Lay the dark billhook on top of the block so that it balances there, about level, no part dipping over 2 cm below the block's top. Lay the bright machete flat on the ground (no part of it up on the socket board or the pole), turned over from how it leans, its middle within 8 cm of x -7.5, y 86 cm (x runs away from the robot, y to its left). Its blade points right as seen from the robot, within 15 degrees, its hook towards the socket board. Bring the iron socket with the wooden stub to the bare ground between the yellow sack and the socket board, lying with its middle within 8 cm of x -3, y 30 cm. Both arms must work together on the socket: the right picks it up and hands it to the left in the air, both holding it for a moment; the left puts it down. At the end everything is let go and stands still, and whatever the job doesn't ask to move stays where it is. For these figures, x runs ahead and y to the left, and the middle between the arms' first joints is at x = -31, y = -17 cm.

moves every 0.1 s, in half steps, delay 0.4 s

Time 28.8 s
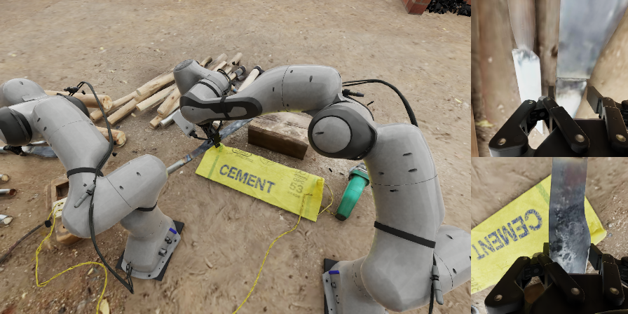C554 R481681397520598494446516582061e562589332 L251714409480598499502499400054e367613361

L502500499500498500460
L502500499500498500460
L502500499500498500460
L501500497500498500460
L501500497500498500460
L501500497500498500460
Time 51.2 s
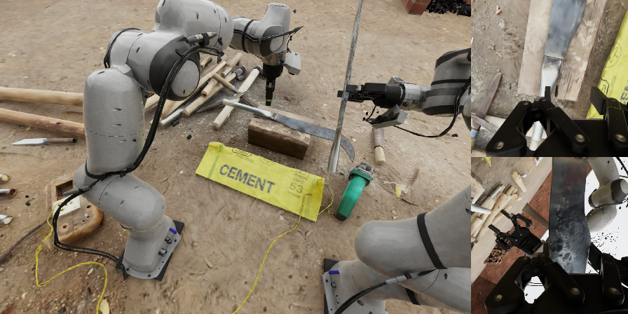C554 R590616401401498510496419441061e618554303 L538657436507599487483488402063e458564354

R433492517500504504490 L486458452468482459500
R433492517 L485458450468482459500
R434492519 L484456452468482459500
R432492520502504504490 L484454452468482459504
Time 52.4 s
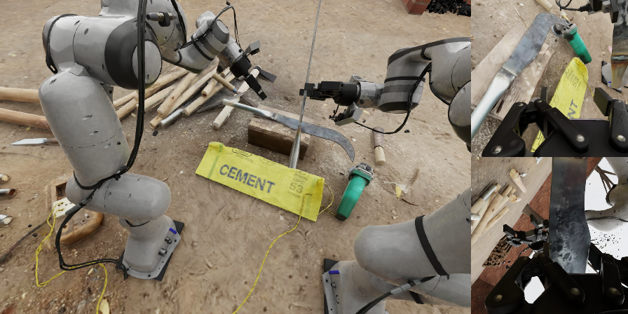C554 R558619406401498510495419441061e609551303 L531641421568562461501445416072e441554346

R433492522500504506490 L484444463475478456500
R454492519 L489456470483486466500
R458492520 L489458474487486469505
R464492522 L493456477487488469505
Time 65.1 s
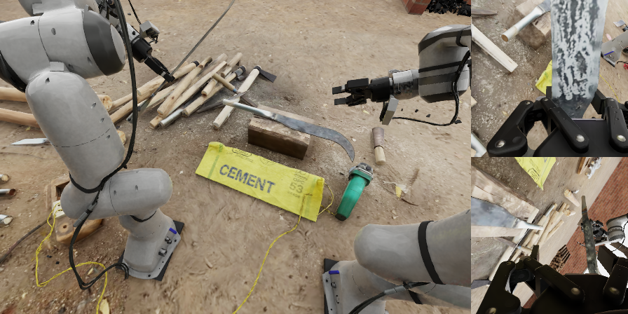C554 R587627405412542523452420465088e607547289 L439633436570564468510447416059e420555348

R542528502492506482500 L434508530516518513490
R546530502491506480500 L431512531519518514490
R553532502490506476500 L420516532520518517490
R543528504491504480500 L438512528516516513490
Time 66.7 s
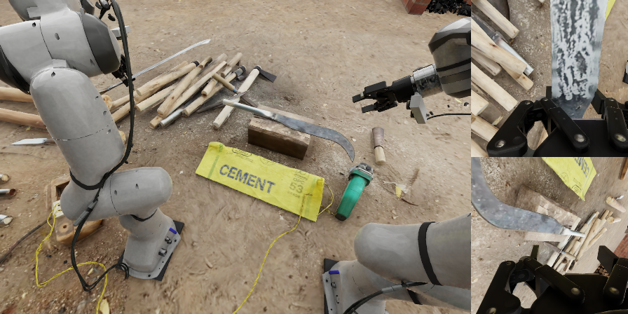C554 R612635403432570524427434484088e607546285 L393642443540589477509471405059e415558352

R549538518492504482500 L435518499511516511490
R554542521491506480500 L432520494511516511490
R561546522491508478500 L423524491511518511490
R551542522494504481500 L440520493509516507490
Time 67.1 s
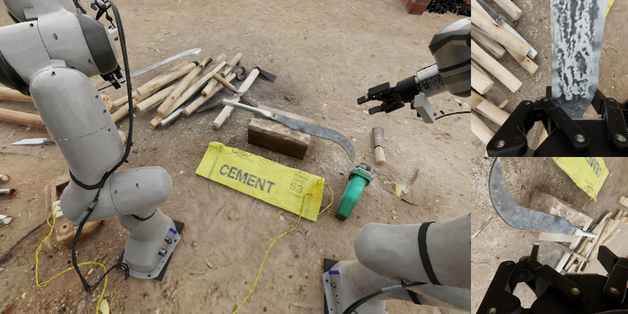C554 R618637402439575524421440489088e607546285 L382644442534592479508475403059e413559352

R551542522494504481500 L437520490509516507490
R556544524494506481500 L434522487509516507490
R561548526493506479500 L425524482510516509490
R551544524495504483500 L442520485508514508490
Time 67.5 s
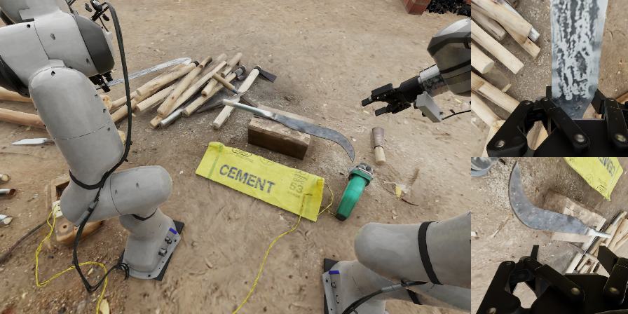C554 R625639403446581524416446494088e608546286 L370647440529594482507479402059e412559352

R552546526494504481500 L438520483508514508490
R555546527493506479500 L436520481508516508490
R560548529493506477500 L426524479508516508490
R548542527495504483500 L442518485507516506490
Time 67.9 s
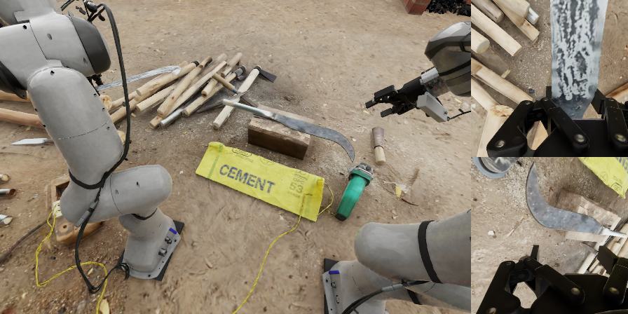C554 R631642404453585524412452499088e608547288 L359651437525595484506482402059e409560352

R549544529495504483500 L438520483507514506490
R552548530495506483500 L434522482507516506490
R559552532493506479500 L426524479508516508490
R547546530495504483500 L440520486507516506490
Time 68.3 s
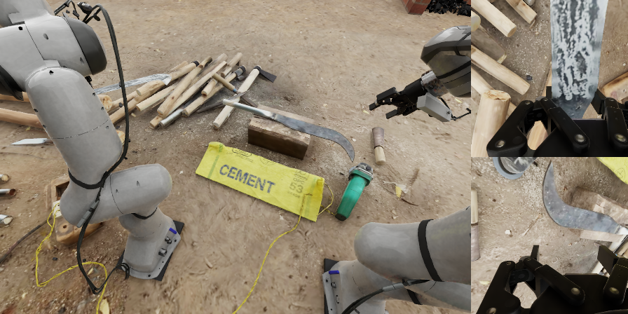C554 R638646405461589524409459504088e610547290 L349654433522597486505484401059e407560351

R548548532497504482500 L437520483505514507490
R549548534497504482500 L432520483506516508490
R556552535496506480500 L423522482506516508490
R544546532495504483500 L438516487506516508490
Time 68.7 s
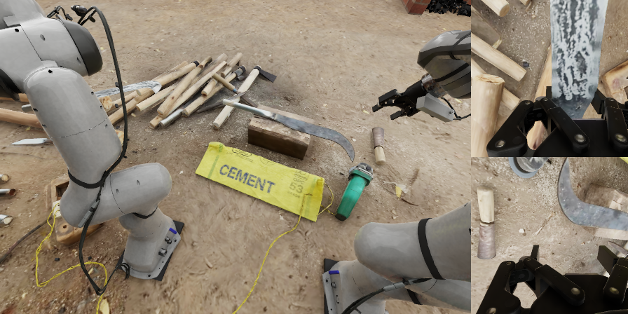C554 R645650407468592523407465509088e611548293 L338657429520597488505487401059e404561352

R544548533497504482500 L434518487505516507490
R548548536496504480500 L429518486506516508490
R552552537496506480500 L418520485506516508490
R541546535497502482500 L432514492506516508490
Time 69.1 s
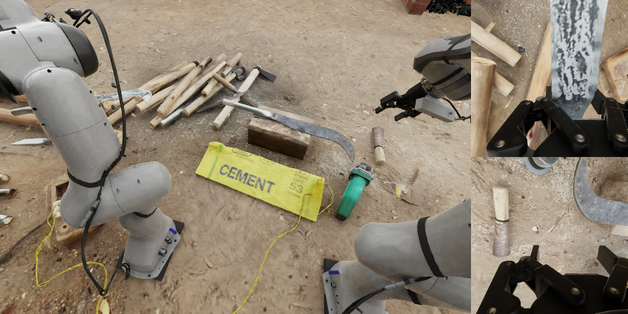C554 R651653409475594523405471513088e613549296 L328660424517598489504489401059e401562352

R541548535497502482500 L427516492505516507490
R543550536497504482500 L425516492506516508490
R549554538496504480500 L416520492508516508490
R539550536496502484500 L432514498507514506490
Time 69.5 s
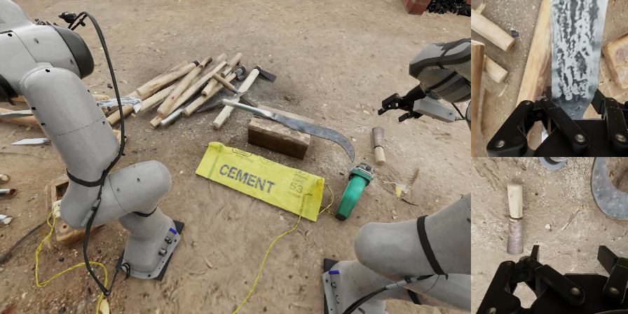C554 R658657411482596523404478518088e614551299 L318664419514599491503490400059e398564352

R537554536496502484500 L428516498507514506490
R540556538497502484500 L423518498507514506490
R544560538497502482500 L414520497508516508490
R534554535497500484500 L429516502507514506490
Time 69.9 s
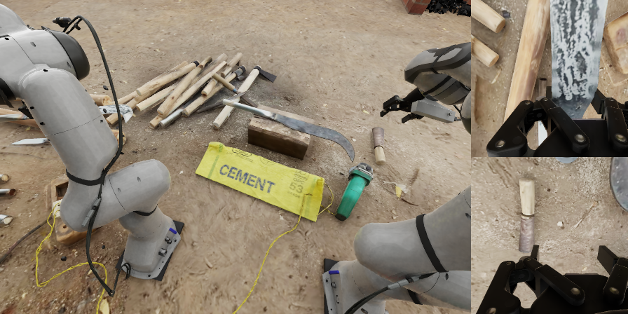C554 R664661413489597522404484522088e616553303 L308667415511599492501492400059e395566352

R534556535497500484500 L426522501507514506490
R535560537497502484500 L424524499509514507490
R538564538497502482500 L416530496509516507490
R529558533496500486500 L431524501507514506490
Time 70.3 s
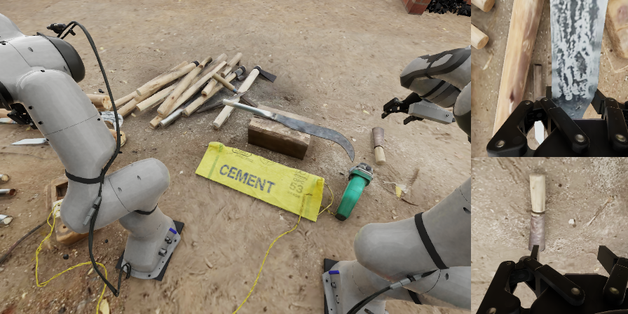C554 R669666416495598521404489526088e617555307 L297670410508599493500493400059e390570353

R526562535496498486500 L431534501507514506490
R524568536497498488500 L431542505507514506490
R526574535497498488500 L426552505507516506490
R520564533497498488500 L441542510507514506490
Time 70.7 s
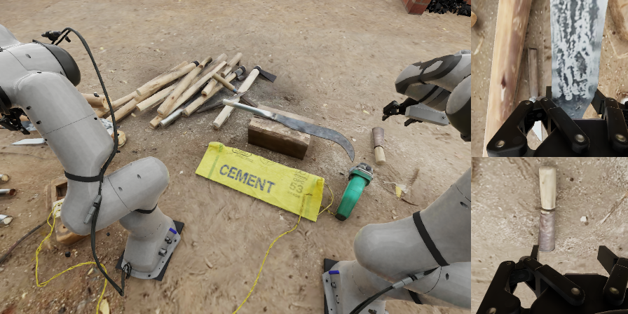C554 R674671418501598521405494530088e619558311 L287674406505600495499495400059e385574353

R519568531497496488500 L444552511506514504490
R518570533498496490500 L447562514506514504490
R516574532498496490500 L447568514506514504490
R515566531498496490500 L455558517506514504490
